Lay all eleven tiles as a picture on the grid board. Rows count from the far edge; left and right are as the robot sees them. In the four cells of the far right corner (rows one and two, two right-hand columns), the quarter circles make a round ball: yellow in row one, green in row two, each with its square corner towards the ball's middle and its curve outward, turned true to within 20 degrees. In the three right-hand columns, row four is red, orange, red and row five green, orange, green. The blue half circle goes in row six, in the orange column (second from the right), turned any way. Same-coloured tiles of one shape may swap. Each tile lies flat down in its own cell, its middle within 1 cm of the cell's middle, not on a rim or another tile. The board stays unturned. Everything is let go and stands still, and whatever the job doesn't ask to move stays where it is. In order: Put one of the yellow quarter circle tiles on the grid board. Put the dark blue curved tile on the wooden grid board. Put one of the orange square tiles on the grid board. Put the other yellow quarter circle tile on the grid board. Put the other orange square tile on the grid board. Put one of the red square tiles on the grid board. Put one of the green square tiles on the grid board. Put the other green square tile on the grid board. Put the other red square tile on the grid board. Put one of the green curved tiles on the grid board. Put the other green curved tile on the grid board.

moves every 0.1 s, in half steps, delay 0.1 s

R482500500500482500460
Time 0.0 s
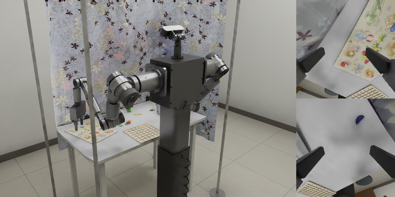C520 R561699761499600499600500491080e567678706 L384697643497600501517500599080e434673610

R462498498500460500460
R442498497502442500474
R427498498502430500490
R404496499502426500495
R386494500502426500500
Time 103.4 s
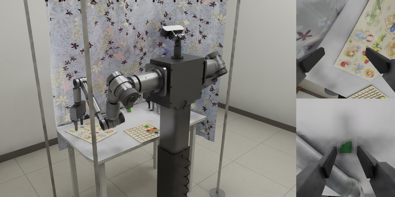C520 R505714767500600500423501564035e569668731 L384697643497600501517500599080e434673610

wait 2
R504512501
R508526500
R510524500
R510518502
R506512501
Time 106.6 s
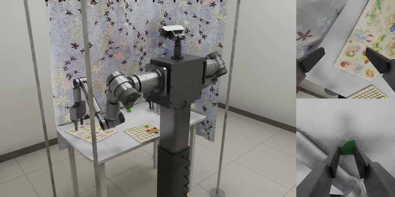C520 R506712766501600499423501564023e568668731 L384697643497600501517500599080e434673610

R496492497
hold
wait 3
R493500486502492502490e501504496
R475500450504470503490e500508488
R458500402504442503490e496514479
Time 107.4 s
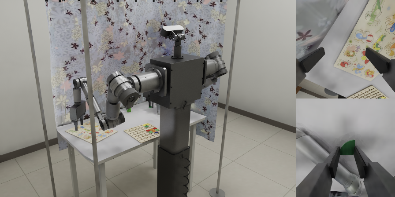C520 R504709763499600500420499560023e568668730 L384697643497600501517500599080e434673610

R451504356505420503490e494518470
R461510319506406501490e497522465
R481518298502396498490e497522465
R506522295501396496490e497520465
R528524316501408494490e500518469
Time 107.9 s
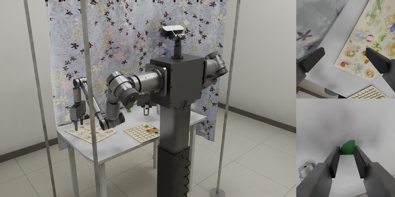C520 R495711720497600501402497482023e567672723 L384697643497600501517500599080e434673610

R537522356499426494490e501514476
R528514412499454496490e501508486
R511506465500484500490e501504494
R501502494
hold
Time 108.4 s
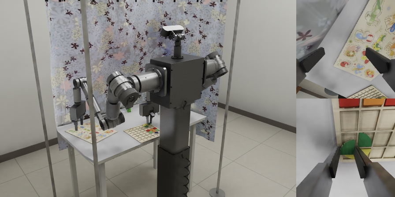C520 R501714694499600500419500441023e567675719 L384697643497600501517500599080e434673610

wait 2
R501504496
R500508492
R500508492
R500506492
R502504492
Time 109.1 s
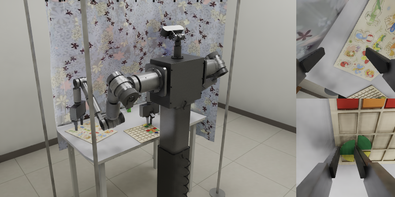C520 R501715693499600500420499441023e567676718 L384697643497600501517500599080e434673610

R501504494
hold
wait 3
R499492506
R499486514
R500490510
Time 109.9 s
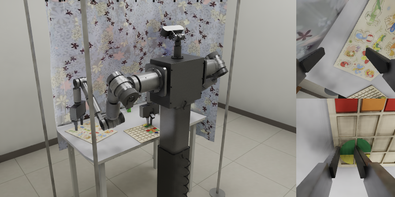C520 R501716692500600500420500441023e567676717 L384697643497600501517500599080e434673610

R500498502
R499504494
R500508488
R502506490
R501504494e498496508
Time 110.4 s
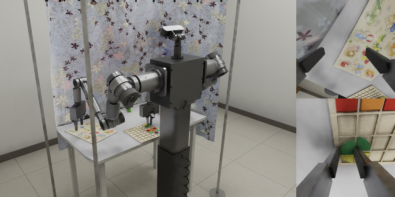C520 R501715692499600500419500441023e567676717 L384697643497600501517500599080e434673610

Re498494510
hold
hold
hold
R499494514
R497488528
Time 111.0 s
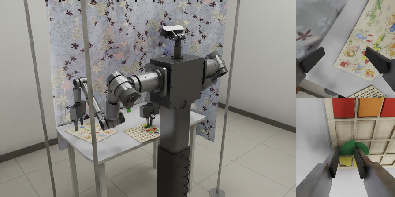C520 R502716691500600500420499440023e567675718 L384697643497600501517500599080e434673610

R496492520
R499498506
R501504494
R500508488
R502508490
R501504494
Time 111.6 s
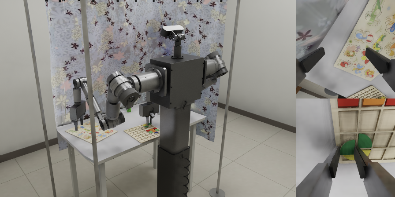C520 R501715693499600500420499441023e567675720 L384697643497600501517500599080e434673610

hold
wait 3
R500494502
R501490504
R500494502
hold
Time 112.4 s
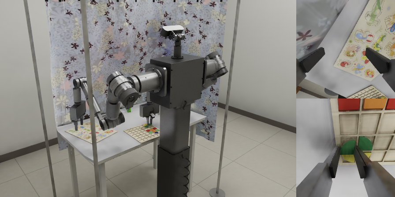C520 R502715693500600500420500440023e567675719 L384697643497600501517500599080e434673610

R501504494
R500508488
R500506488
R502504492
hold
Re498494510
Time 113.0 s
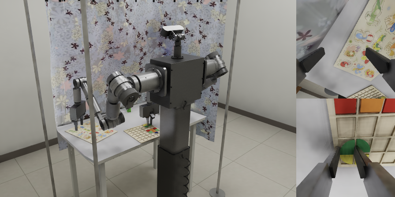C520 R501716692500600500419500441023e567675718 L384697643497600501517500599080e434673610

Re496494509
hold
hold
hold
hold
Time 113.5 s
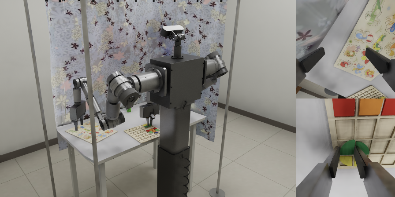C520 R502716690500600500419499441023e567675719 L384697643497600501517500599080e434673610

R498492512
R497486524
R498492518
R499498506
R499504494
R500508488
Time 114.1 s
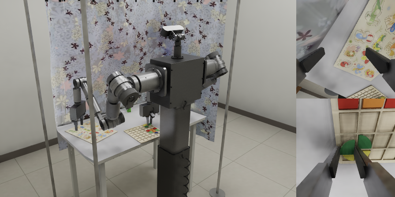C520 R501715693499600500420499440023e567674721 L384697643497600501517500599080e434673610

R502508488
R501504494
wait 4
R502496502
R501492506
R499494504
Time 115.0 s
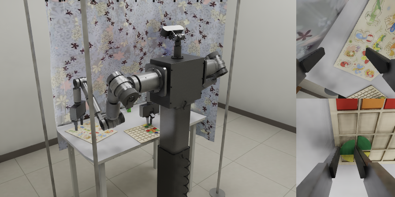C520 R501715692499600500420500441023e567674720 L384697643497600501517500599080e434673610

R498498500
R500504492
R502508488
R502506490
R501504494
hold
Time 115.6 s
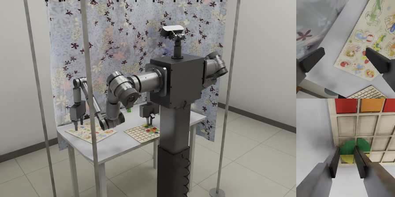C520 R501716691499600500419500441023e566674720 L384697643497600501517500599080e434673610

hold
hold
hold
R500500500500500500514
R500500500500500500508
R500490500
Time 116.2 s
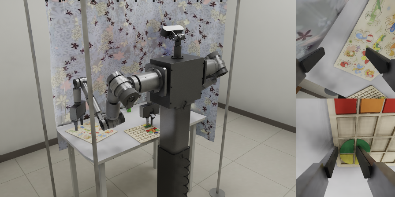C520 R501716691499600500419500441031e566674719 L384697643497600501517500599080e434673610

R500478500
R501468486500500500540
R503462474500500500540
R507462454500498500529
R510466441500498500509e475490481
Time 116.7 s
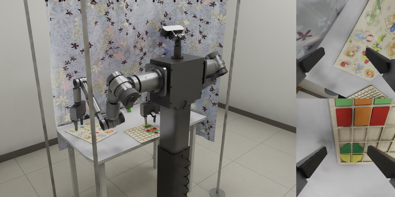C520 R503710687501600500419501441074e563673717 L384697643497600501517500599080e434673610

R510474439e477490483
R509478447
R505486464
R502492480
R502498492e496494509
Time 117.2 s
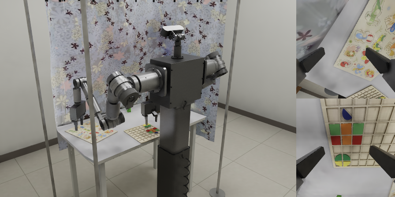C520 R505704675500600500420500440079e558671712 L384697643497600501517500599080e434673610

Re498494512
R499500504
hold
hold
hold
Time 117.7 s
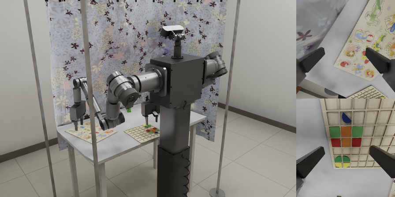C520 R505704673500600499420500440079e558671713 L384697643497600501517500599080e434673610

hold
hold
hold
hold
hold
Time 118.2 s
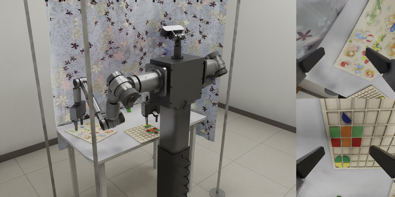C520 R505704673500600499420500440079e558671713 L384697643497600501517500599080e434673610

hold
hold
hold
hold
hold
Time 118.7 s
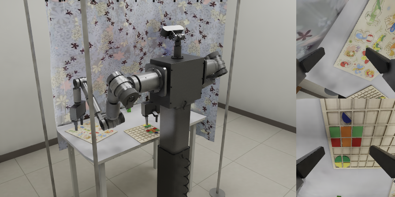C520 R505704673500600499420500440079e558671713 L384697643497600501517500599080e434673610

done
